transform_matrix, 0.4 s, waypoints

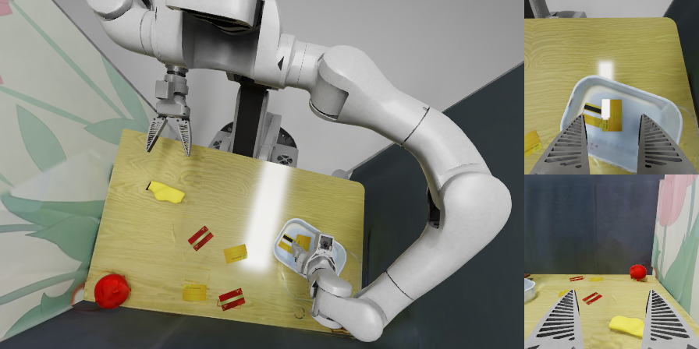R 168 -198 216, 97 12 -21, 12 -99 0, 119. L 364 320 122, -21 0 -98, 0 100 0, 92. Base. Camera 323 151 993, -19 -5 -98, -23 97 0
right matrix: 0.211 0.125 0.969 0.168 0.027 -0.992 0.122 -0.198 0.977 0.000 -0.213 0.216; gripper: 0.119
left matrix: -0.978 -0.003 -0.208 0.364 -0.002 1.000 -0.003 0.320 0.208 -0.003 -0.978 0.122; gripper: 0.092
base: 0.000 0.000 0.000

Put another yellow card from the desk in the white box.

right matrix: 0.212 0.125 0.969 0.168 0.027 -0.992 0.122 -0.198 0.977 0.000 -0.214 0.215
left matrix: -0.977 -0.005 -0.215 0.359 -0.005 1.000 0.003 0.324 0.215 0.004 -0.977 0.122; gripper: 0.094
